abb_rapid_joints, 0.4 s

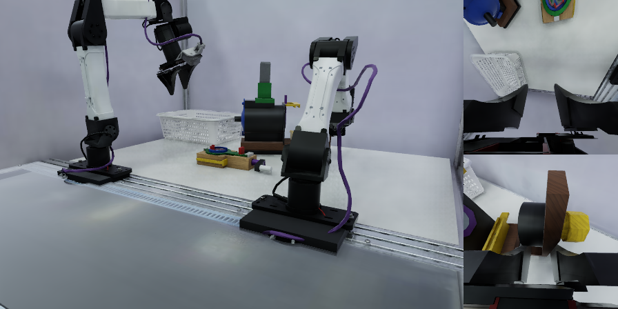R joints 4 131 79 37 -27 -6, 596 -180 80, 83 51 -22, 53 -85 0, 38. L joints -11 86 92 -81 13 87, 299 247 240, 23 -27 -94, -96 12 -27, 61. Camera -598 -497 284, 83 50 -23, 51 -86 0
T_ROB_R: MoveAbsJ [4.3,130.7,79.2,37.5,-26.6,-6.5], vmax, fine, tool0;
T_ROB_R: g_MoveTo 38.3;
T_ROB_L: MoveAbsJ [-10.6,86.0,92.3,-80.5,13.2,87.4], vmax, fine, tool0;
T_ROB_L: g_MoveTo 60.8;

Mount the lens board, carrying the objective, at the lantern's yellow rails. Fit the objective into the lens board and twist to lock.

T_ROB_R: MoveAbsJ [7.8,130.4,76.0,39.6,-24.7,-6.3], vmax, fine, tool0;
T_ROB_R: g_MoveTo 38.4;
T_ROB_L: g_MoveTo 61.2;
